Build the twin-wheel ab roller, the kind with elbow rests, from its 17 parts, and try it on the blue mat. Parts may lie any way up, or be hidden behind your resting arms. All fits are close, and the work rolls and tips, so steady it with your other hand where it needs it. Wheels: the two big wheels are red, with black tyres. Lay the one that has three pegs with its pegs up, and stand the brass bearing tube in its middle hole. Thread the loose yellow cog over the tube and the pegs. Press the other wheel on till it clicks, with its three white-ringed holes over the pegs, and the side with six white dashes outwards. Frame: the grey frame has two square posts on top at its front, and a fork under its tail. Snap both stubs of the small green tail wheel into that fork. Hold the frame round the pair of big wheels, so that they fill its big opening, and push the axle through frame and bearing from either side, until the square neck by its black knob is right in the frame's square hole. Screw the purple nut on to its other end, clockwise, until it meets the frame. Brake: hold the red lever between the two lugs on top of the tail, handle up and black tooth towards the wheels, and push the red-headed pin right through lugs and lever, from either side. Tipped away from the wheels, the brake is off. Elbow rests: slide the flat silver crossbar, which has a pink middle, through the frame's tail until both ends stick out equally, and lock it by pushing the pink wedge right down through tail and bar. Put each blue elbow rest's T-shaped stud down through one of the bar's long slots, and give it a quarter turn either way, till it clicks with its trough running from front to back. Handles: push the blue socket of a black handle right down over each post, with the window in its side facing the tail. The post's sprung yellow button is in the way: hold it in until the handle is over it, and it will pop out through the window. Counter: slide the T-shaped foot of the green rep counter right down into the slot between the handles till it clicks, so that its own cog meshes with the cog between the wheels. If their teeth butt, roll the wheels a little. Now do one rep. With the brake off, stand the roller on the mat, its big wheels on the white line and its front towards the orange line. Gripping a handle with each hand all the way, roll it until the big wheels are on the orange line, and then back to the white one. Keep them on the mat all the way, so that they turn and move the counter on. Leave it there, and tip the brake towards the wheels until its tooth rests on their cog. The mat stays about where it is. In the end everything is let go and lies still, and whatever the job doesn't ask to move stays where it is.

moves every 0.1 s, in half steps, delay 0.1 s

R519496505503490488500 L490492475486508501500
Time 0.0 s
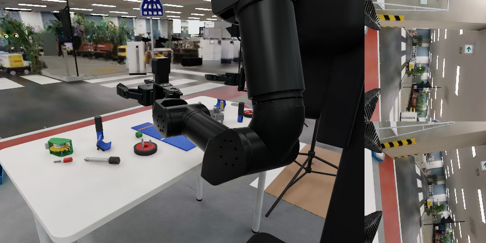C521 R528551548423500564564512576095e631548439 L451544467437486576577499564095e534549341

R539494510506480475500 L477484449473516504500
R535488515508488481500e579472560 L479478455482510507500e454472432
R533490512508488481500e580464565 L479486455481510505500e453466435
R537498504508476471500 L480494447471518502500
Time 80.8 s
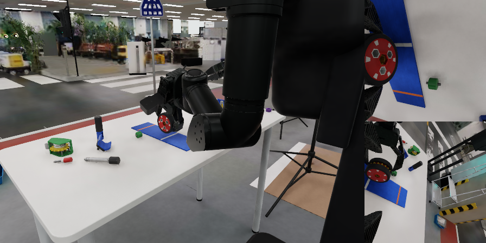C521 R517549501409542500516535592095e652532475 L482593481482583553434450555086e526552369

L504500505
L502502503
L504502502
hold
hold
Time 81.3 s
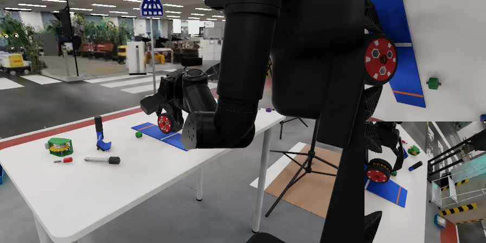C521 R517549501409542500516535592095e652532475 L483593481481583553434450556086e523552369

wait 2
L501508502
L501514502
L503518500e472496494
L506516501e463496491
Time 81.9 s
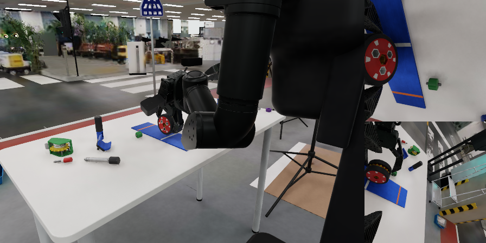C521 R517549501409542500516535592095e652532475 L483595482481583553435449556086e523552369

L500512500
L502512503
L501510502e475496497
L500506500e473494498
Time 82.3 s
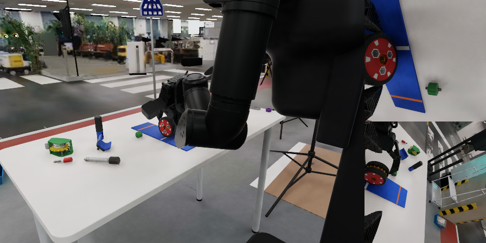C521 R517549501409542500516535592095e652532475 L483598482481583553435449556086e519552367

hold
hold
hold
hold
L502502499499500498514
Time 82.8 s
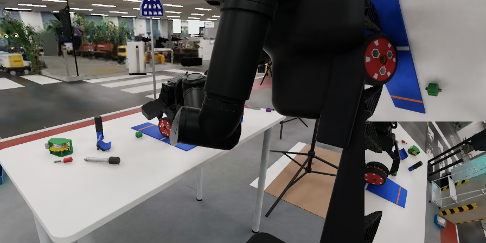C521 R517549501409542500516535592095e652532475 L483598482481583553435449556086e516551367

L502502499499500498509
L502502499499500498507
hold
hold
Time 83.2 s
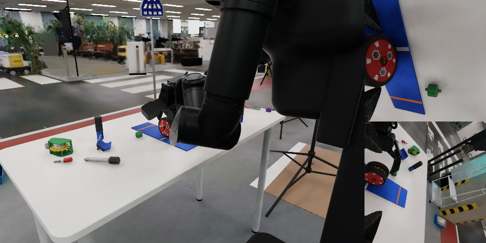C521 R517549501409542500516535592095e652532475 L483598482482583553435450556092e516551367

hold
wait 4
L508460475
L517422451
L516408444500506503500
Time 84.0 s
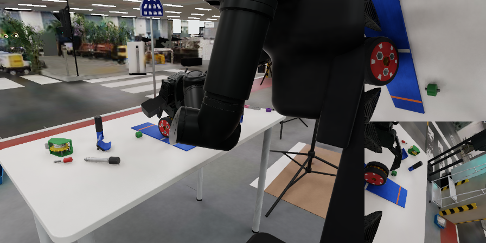C521 R517549501409542500516535592095e652532475 L484593478482584552434451557093e514551365

L516416444495510507500e453486463
L494440441487516513500e430476464
L478458443482524517500
L474478462489516512500
